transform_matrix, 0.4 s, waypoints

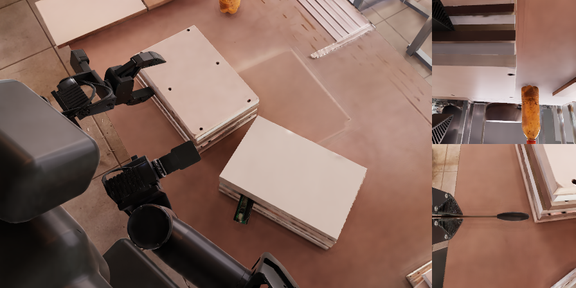R 245 84 56, 24 32 -92, -29 -88 -38, 4. L 462 251 93, 90 -17 -40, 40 -8 91, 103. Camera 93 -277 978, 32 29 -90, 68 -74 0
right matrix: 0.927 -0.289 0.240 0.245 -0.357 -0.879 0.317 0.084 0.120 -0.380 -0.917 0.056; gripper: 0.004
left matrix: 0.184 0.397 0.899 0.462 0.983 -0.076 -0.167 0.251 0.002 0.915 -0.404 0.093; gripper: 0.103

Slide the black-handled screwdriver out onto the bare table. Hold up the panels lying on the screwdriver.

right matrix: 0.943 -0.249 0.219 0.249 -0.307 -0.905 0.293 0.061 0.126 -0.344 -0.931 0.051; gripper: 0.000
left matrix: 0.182 0.492 0.852 0.463 0.983 -0.093 -0.156 0.250 0.003 0.866 -0.500 0.090
